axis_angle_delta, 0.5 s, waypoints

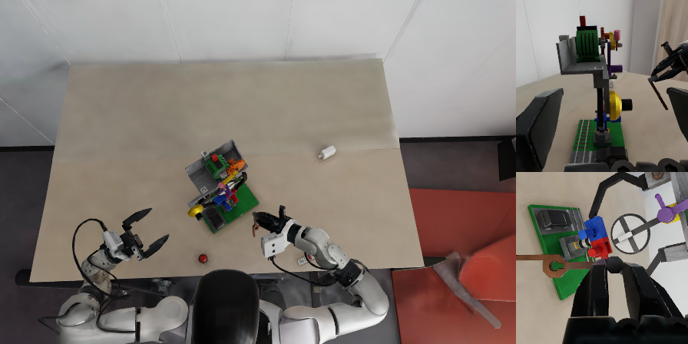R 272 -41 176, 45 79 -42, 58 10 81, 12. L 227 211 241, 62 -77 13, -78 -63 -1, 78. Camera 26 -43 1092, 38 1 -92, 4 -100 1

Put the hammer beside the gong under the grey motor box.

right position: -0.2 5.0 5.0; rotation: 0.26 -0.89 0.37 23.8; gripper: 0.0
left position: 0.1 0.0 0.0; rotation: 0.05 -1.00 -0.09 0.7; gripper: 7.9
